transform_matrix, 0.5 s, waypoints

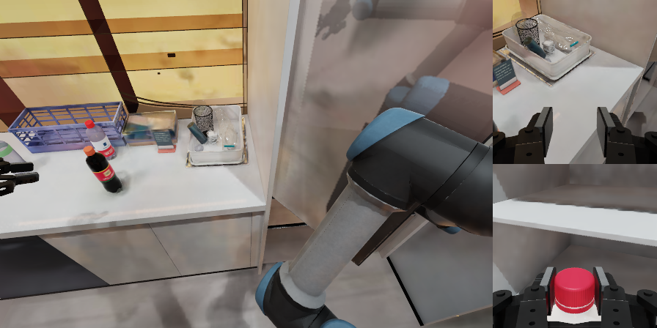R 635 -517 542, 91 37 -18, 38 -93 0, 29. L 385 389 683, 53 -67 -52, -79 -62 0, 35. Camera -8 -58 1094, 66 -8 -75, -12 -99 0
right matrix: 0.169 0.377 0.911 0.635 0.071 -0.926 0.370 -0.517 0.983 0.002 -0.183 0.542; gripper: 0.029
left matrix: 0.323 -0.786 0.527 0.385 -0.408 -0.618 -0.672 0.389 0.854 0.002 -0.521 0.683; gripper: 0.035

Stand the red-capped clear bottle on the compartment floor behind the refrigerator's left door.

right matrix: 0.172 0.386 0.906 0.635 0.074 -0.922 0.379 -0.517 0.982 0.002 -0.188 0.540; gripper: 0.050
left matrix: 0.327 -0.784 0.527 0.385 -0.411 -0.620 -0.668 0.389 0.851 0.002 -0.525 0.683
